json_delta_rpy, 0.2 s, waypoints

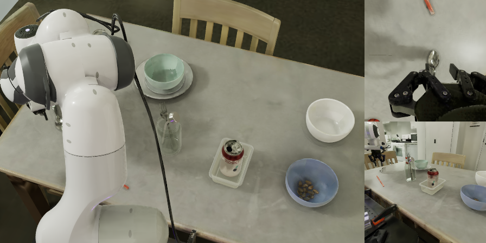R 424 410 61, -3 -1 -100, -67 74 1, 51. Camera -290 -264 1227, 56 19 -80, 32 -95 0

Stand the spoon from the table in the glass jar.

{"arm": {"position": {"x": -4.0, "y": 0.2, "z": 0.9}, "rotation": {"roll": 0.4, "pitch": -1.4, "yaw": 0.8}, "grip": 0.57}}
